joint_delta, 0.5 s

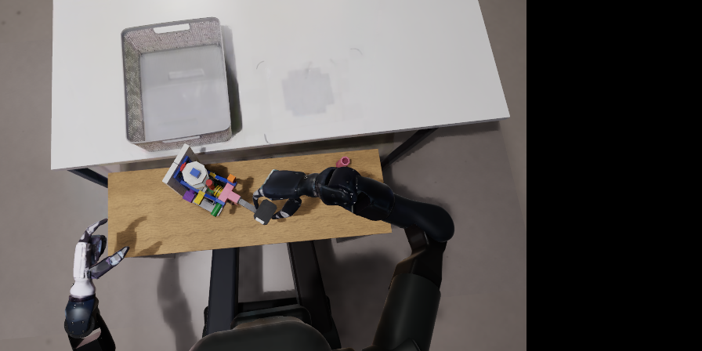R joints -49 -40 42 -23 2 19 46, 325 -44 144, -61 58 -54, 66 75 6, 39, tips -55 85 161, -59 142 173, -48 91 112, -66 101 104, -85 106 97. L joints 12 28 22 -16 -26 -6 -24, 322 307 183, 40 -91 8, 85 40 34, 68, tips -5 80 163, -6 166 169, 13 109 112, 26 107 111, 47 108 113. Camera 208 -24 1061, 22 -3 -97, -16 -99 -1

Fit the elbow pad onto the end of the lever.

R505508502477494525496492t500500500i500500500m500500500 L500500500500500500500503t500500500i500500500m500500500
